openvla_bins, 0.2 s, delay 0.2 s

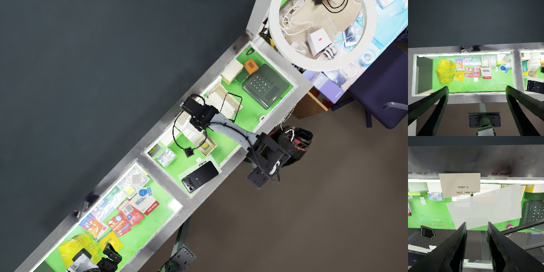R -16 -77 1269, -13 -3 99, 67 -74 7, 38. L -363 414 995, -35 -31 88, 71 -70 4, 98. Camera 1321, 0 -4 -100

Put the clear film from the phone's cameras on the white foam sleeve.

128 127 132 128 128 129 69 128 128 128 128 128 128 255
